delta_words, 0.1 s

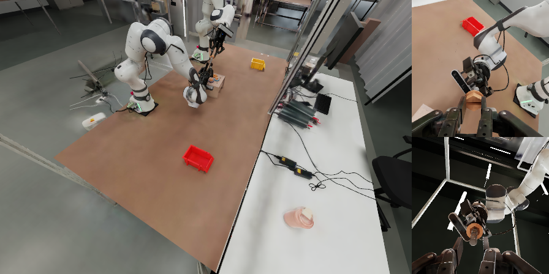R 60 551 1106, 34 -63 70, -77 25 59, 34. L 86 502 1159, -33 65 -68, -88 -48 -3, 26. Camera 882, 5 80 59, 100 -6 0

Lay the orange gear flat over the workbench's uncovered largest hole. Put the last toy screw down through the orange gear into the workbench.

R left 12 down 5 near 28 tipaway 0 open 1 L right 7 down 11 away 23 tipaway 5 tipright 2 close 26
